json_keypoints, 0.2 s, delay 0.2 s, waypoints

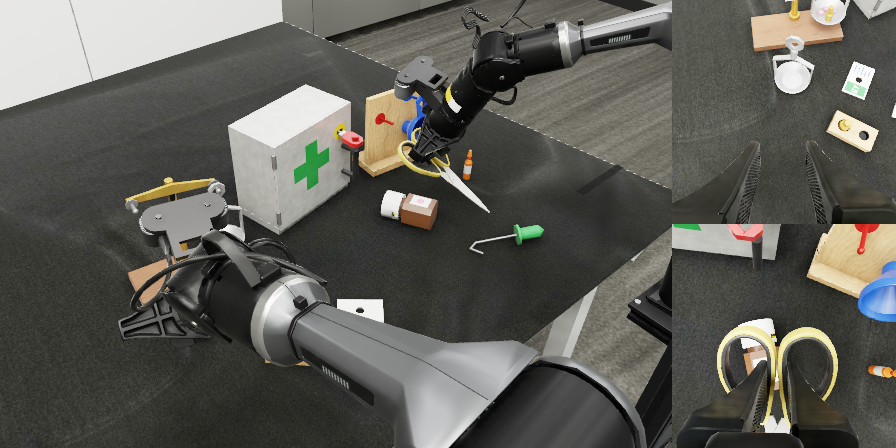R 402 -183 148, 49 -3 -87, 20 -97 15, 14. L 287 294 200, 61 -18 -77, -29 -96 0, 31. Camera -143 470 685, 59 -50 -64, -65 -76 -1
{"right": {"points": [342.8, -178.7, 252.1, 398.2, -166.0, 145.0, 404.9, -199.2, 150.1]}, "left": {"points": [213.9, 315.8, 292.7, 279.6, 269.0, 200.1, 294.4, 318.3, 200.1]}}

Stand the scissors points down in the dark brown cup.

{"right": {"points": [361.8, -241.3, 289.3, 448.9, -240.0, 206.1, 449.7, -259.7, 209.1]}, "left": {"points": [214.3, 316.3, 292.6, 280.0, 269.4, 200.1, 294.9, 319.1, 200.0]}}
